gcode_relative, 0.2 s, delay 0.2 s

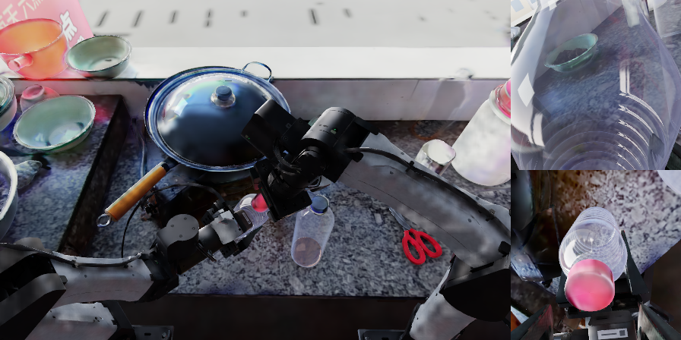R 215 1 264, 22 31 -92, -83 -44 -35, 55. L 244 42 145, 66 -73 -20, -74 -57 -35, 69. Camera -116 9 791, 60 2 -80, 2 -100 -1

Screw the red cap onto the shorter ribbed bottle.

T1 G91 G1 X-14.8 Y-22.9 Z12.7 A0.3 B-0.9 C1.1 S55.7
T2 G91 G1 X-3.7 Y-2.3 Z-14.4 A-5.0 B2.5 C9.3 S58.2
